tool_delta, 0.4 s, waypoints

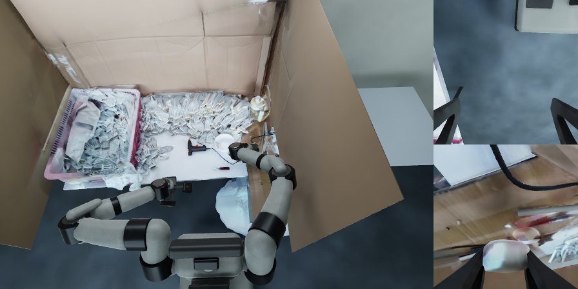R 178 1141 571, 40 92 -1, 24 -9 97, 36. L -240 1101 367, -2 100 -4, 6 -4 -100, 89. Camera 1228, -2 86 51, 100 2 0

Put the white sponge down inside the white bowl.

R597559458465528470495
